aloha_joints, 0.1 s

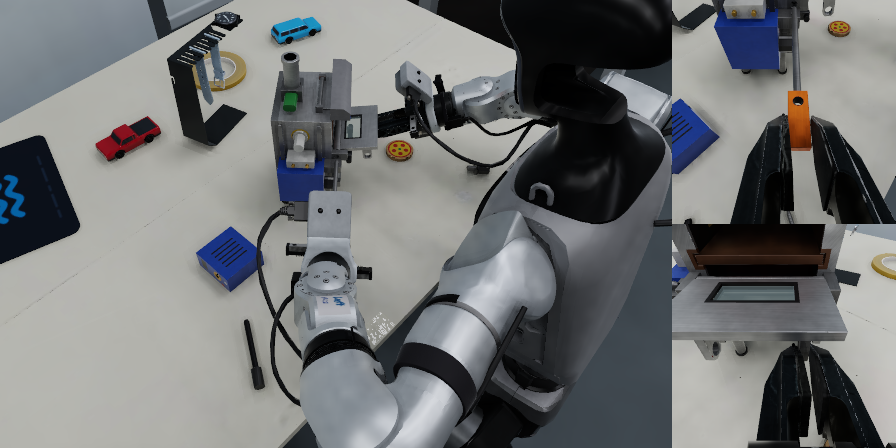R joints -15 -51 14 -23 48 28 8, 321 -104 96, 73 58 -37, 62 -78 0, 6. L joints 39 93 19 -44 -65 4 -7, 213 112 121, 54 -67 -51, -78 -63 0, 14. Camera -78 437 711, 40 -46 -79, -75 -66 0
[0.687, 1.623, 0.328, -0.773, -1.141, 0.076, -0.128, 0.17, -0.268, -0.889, 0.246, -0.401, 0.831, 0.482, 0.141, 0.08]

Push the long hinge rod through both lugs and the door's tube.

[0.688, 1.624, 0.328, -0.773, -1.141, 0.076, -0.128, 0.00, -0.277, -0.881, 0.252, -0.393, 0.828, 0.482, 0.140, 0.00]
